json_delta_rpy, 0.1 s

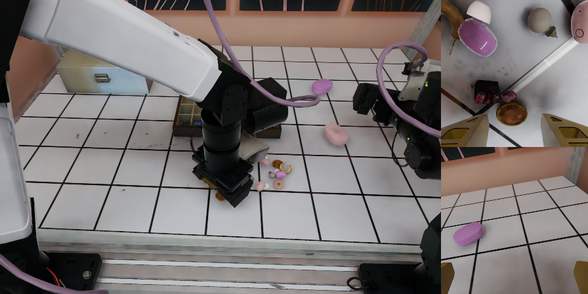R 362 -337 101, 97 -11 -22, -13 -98 -11, 93. L 161 13 21, 1 -2 -100, -67 -74 1, 35. Camera -151 4 468, 69 3 -72, 3 -100 -1

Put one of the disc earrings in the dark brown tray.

{"left": {"rotation": {"roll": -0.1, "pitch": -0.1, "yaw": 0.0}}}
